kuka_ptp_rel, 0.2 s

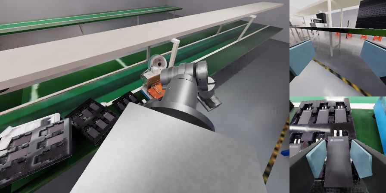R joints 63 -58 54 102 -45 -54 -82, 248 -520 64, 64 -27 -72, -42 -91 -4, 41. L joints -80 -93 129 -14 -38 -88 11, 330 399 -24, 100 0 -2, 0 -100 1, 82. Torso joints 28. Base. Head -67 50. Camera 38 -57 784, 24 -60 -76, -92 -39 1

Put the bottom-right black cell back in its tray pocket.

R: PTP_REL {A1 1.25, A2 0.56, A3 -1.62, A4 -0.54, A5 0.46, A6 -1.69, A7 -0.11}
R: GRIP(35.3)
